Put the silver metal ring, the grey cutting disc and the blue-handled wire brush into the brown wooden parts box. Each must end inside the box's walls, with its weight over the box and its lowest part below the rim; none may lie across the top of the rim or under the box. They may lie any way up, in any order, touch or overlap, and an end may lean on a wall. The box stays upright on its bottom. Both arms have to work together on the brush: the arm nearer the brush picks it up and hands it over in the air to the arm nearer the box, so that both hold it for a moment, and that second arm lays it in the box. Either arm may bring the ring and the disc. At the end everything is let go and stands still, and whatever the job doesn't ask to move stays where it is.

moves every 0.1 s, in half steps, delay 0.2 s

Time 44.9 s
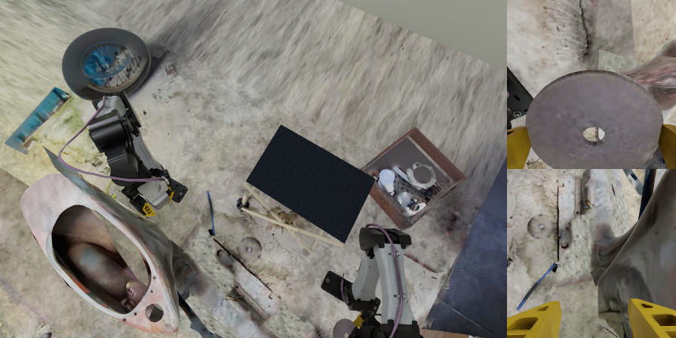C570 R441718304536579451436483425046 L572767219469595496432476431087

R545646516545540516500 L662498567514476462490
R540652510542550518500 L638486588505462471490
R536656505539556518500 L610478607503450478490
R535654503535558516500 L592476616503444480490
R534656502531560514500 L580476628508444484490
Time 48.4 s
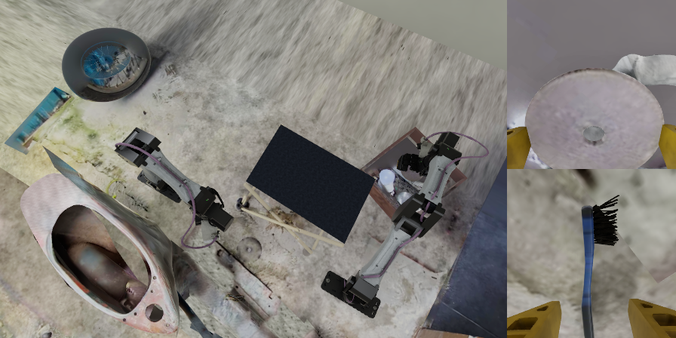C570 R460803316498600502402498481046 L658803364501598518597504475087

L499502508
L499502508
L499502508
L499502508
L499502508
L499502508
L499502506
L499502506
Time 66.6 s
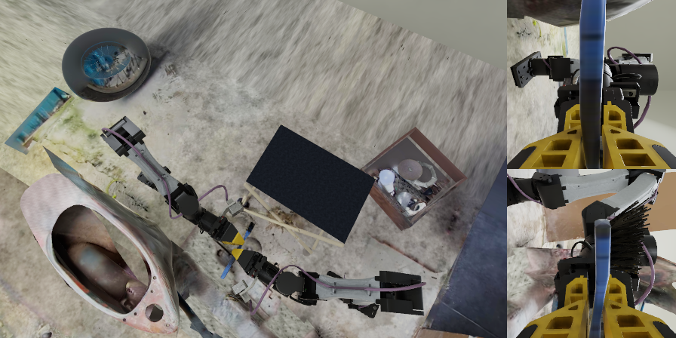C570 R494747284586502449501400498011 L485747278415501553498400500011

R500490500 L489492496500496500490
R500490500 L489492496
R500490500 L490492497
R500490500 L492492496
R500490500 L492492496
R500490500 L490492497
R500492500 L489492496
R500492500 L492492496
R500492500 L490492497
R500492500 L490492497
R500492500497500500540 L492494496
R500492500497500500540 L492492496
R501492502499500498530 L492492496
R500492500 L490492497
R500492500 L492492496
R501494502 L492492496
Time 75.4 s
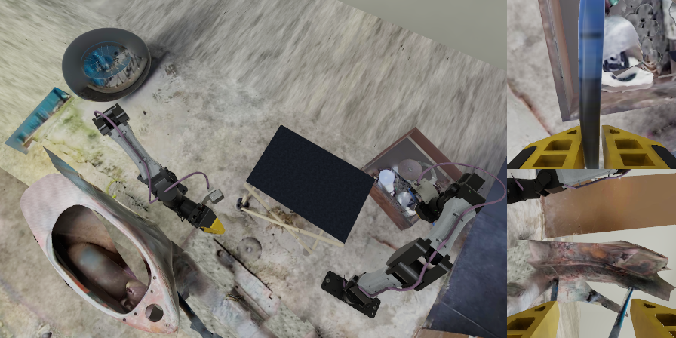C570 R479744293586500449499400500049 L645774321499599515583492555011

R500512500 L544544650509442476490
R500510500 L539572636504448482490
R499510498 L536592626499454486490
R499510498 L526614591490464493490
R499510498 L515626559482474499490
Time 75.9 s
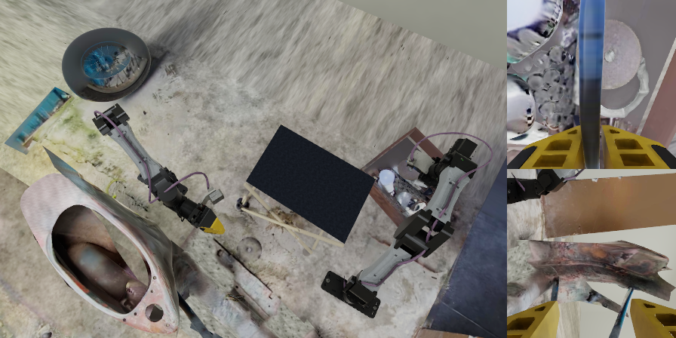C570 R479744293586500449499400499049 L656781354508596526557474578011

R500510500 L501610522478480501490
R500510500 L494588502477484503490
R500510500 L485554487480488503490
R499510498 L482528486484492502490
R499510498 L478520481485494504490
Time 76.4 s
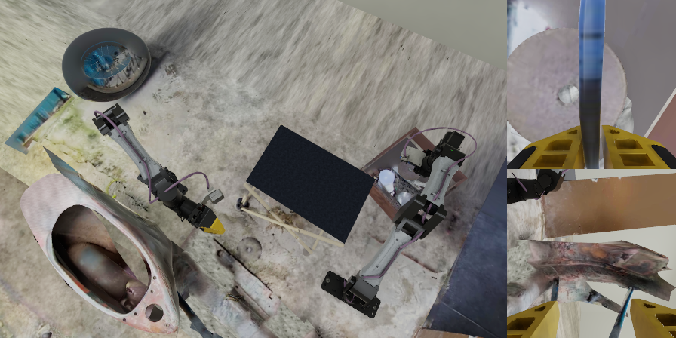C570 R479744293586500449499400499049 L662800367509597523545475586011

R500508500 L477518483486496505490
R499508498 L477518483486496505490
R499508498 L478518481486496505490
R500508500 L478518481486496505490
R500506500 L478518481486496505490
R500506500 L477518483486496505490
R499506498 L478518484486496505490
R499506498 L481518485489496506490
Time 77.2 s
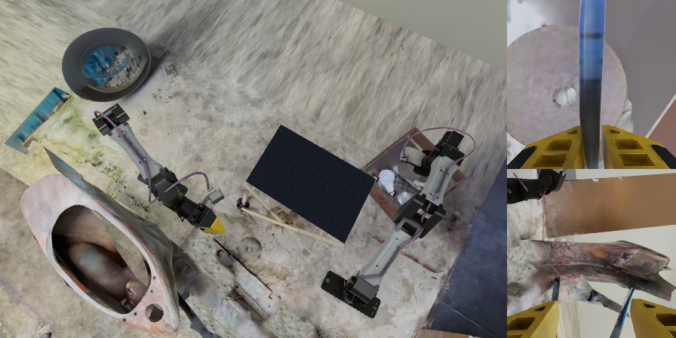C570 R479745293586500449499400499049 L662801367509597522544476587011

R499506498 L485518487491496504490
R499506498 L486520485491498504490
R500506500 L486520485491498504490
R502506499 L486520485491498504490
R502506499 L486520485491498504490
R502506499 L486520485491498504490
L486520485491498504490
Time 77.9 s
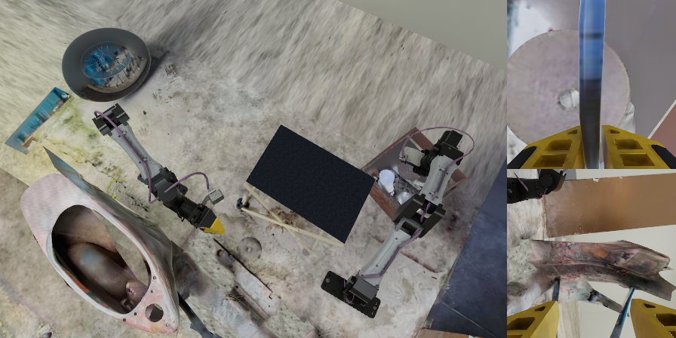C570 R479745293586500449500400499049 L661801367509597521543477587011

L486518485491498504490
L489514489492498503490
L491508492495498504490
L492508493
L494508495
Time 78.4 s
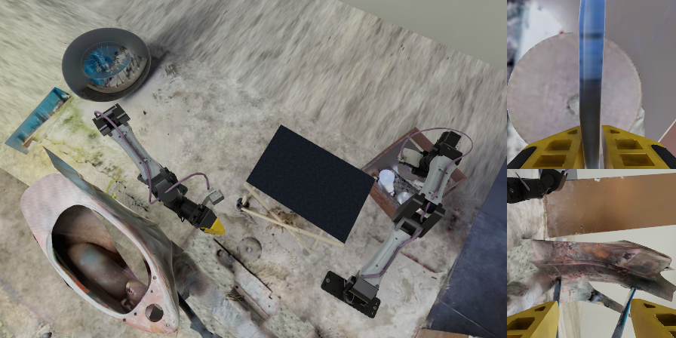C570 R479746293586501449500400499049 L660802366508598519543479588011

L494508495
L494508495
L495506496
L494506495
L495506496497500502526
L495508496497500502526
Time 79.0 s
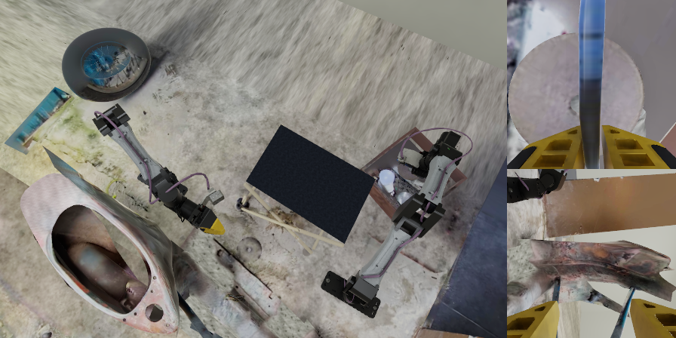C570 R479746293586500449500400500049 L660802366508598519542480588011

L495506496497500502521
L495506496
L495506496
L496506498
L494482495500500500500
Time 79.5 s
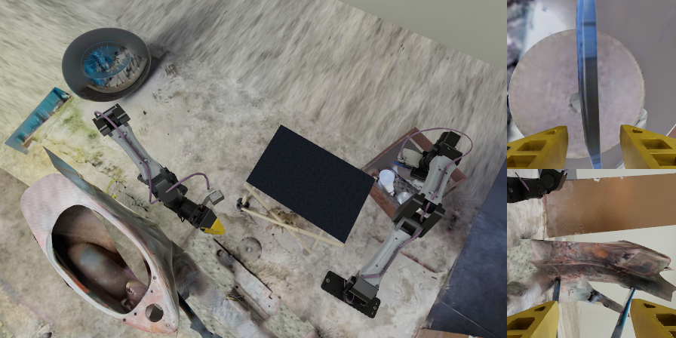C570 R479746293586500449500400499049 L660802366508598518542480588036

L492456493502500499500
L487418483503500498500
L481378472505500496500
L476358465508500497500
L471358459506500498500
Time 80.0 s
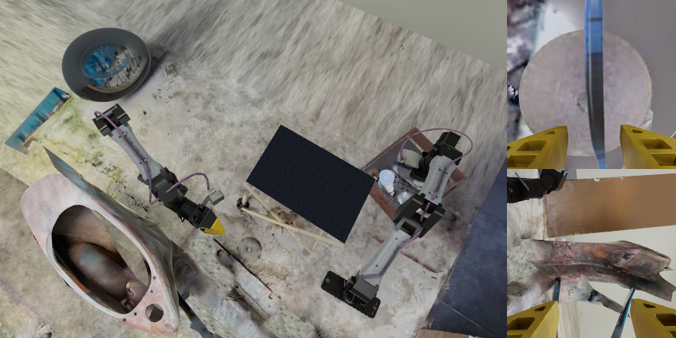C570 R479746293586500449500400499049 L659802365507598517543482589036

L472392461
L474428462
L481458472
L485472481
L490474487
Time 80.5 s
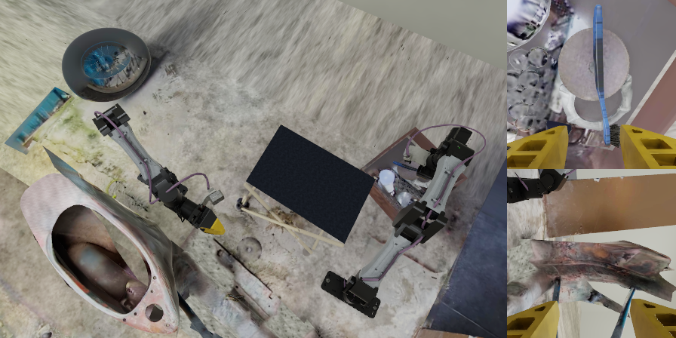C570 R479746293586500449500400499049 L655782359509598519542479588036

L493474490
L494472492
L495472494
L496470495
L496468495
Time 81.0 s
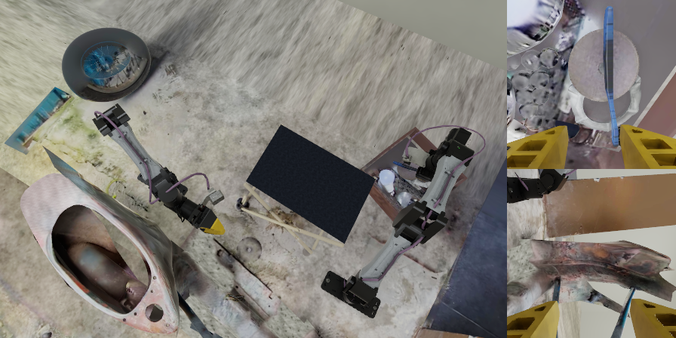C570 R479746293586500449500400499049 L654782358507598517542481589036

L496468495
L496468495
L496468495
L496468495
L498470497
L498474497
L498478497
L498478497
L498478497
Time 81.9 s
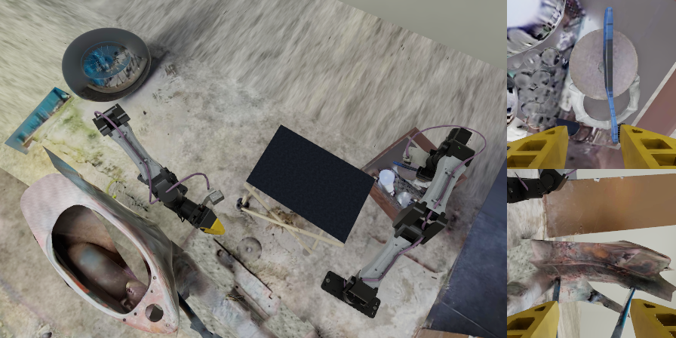C570 R479746293586500449500400499049 L654781357508598518542481589036

L498478497
L498478497
L498482497
L499486498
L499490498
L499490498
L499490498
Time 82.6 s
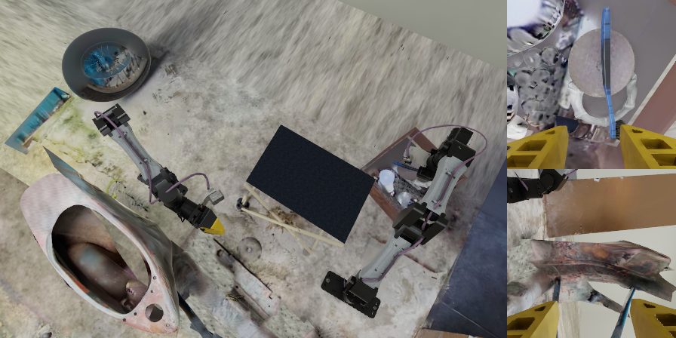C570 R479746293586500449500400499049 L654779357508598519542480588036

L499490498
L500490500
L500490500
L500490500
L500490500
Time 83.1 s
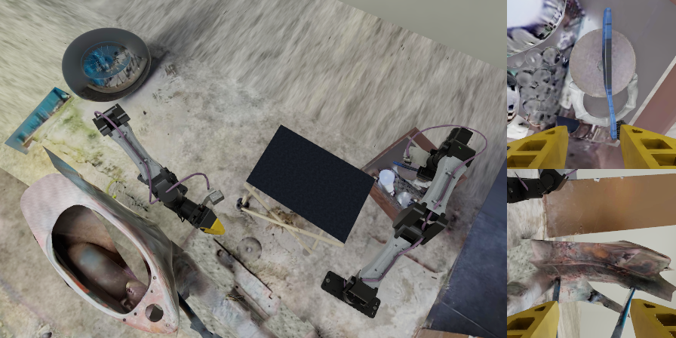C570 R479746293586500449500400499049 L654779357508598518542480588036

L500490500
L498490501
L498490501
L498490501
L500490500
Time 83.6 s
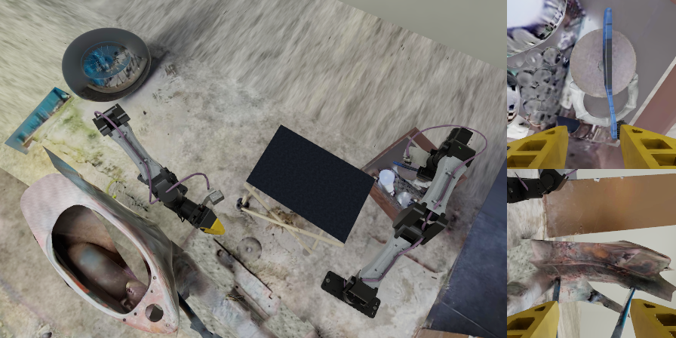C570 R479746293586500449500400499049 L654779357508598518542480588036

L500490500
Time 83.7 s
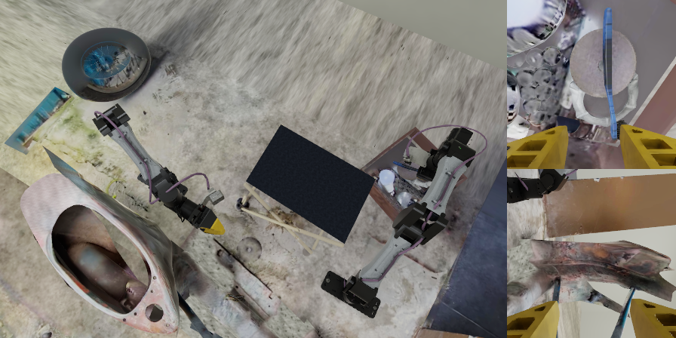C570 R479746293586500449500400499049 L654779357508598518542480588036

done
